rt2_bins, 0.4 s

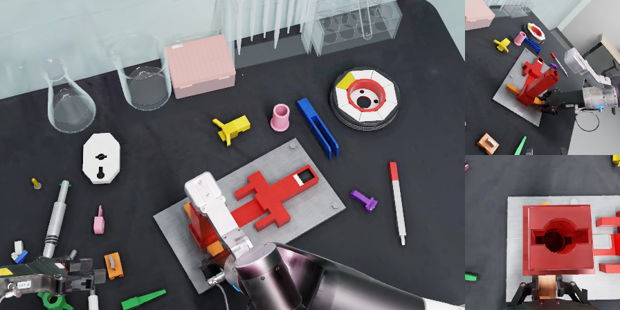R 422 32 31, 47 16 -87, 31 -95 -1, 22. L 400 223 162, 7 -85 -53, -64 -44 63, 38. Camera 93 86 1089, 42 -10 -90, -23 -97 0

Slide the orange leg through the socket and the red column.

0 130 129 128 128 128 128 255 128 128 128 128 128 128 117
